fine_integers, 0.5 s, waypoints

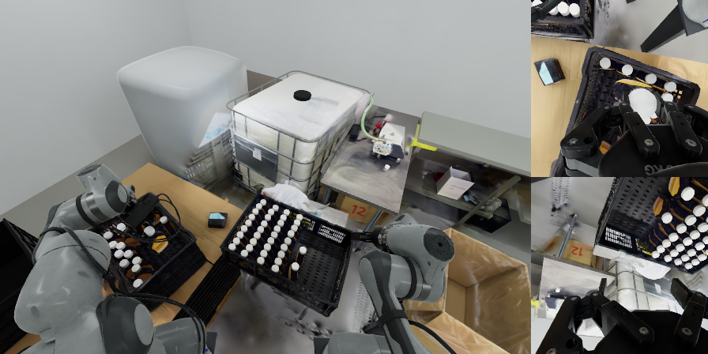R 349 -358 498, 50 2 -87, 1 100 2, 87. L 362 489 427, -7 -20 -98, -94 34 0, 36. Camera -44 22 1228, 68 1 -73, 4 -100 3
34913,-35838,49763,233,26224,287,8714,36184,48903,42659,16993,-24274,1794,3594

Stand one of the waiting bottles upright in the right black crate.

34913,-35839,49765,234,26223,287,8713,40312,30860,42601,15899,-24962,1733,3
